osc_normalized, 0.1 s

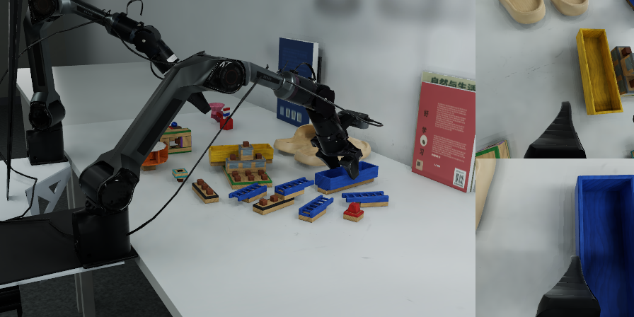R 578 -222 42, 51 7 -86, 15 -99 1, 52. L 356 80 153, 55 -33 -76, -37 -92 13, 60. Camera -200 -1169 451, 44 84 -30, 89 -46 1

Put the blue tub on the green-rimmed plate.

[-0.010, 0.011, 0.050, 0.000, 0.000, 0.000, 0.78, 0.000, 0.000, 0.000, 0.000, 0.000, 0.000, -0.20]
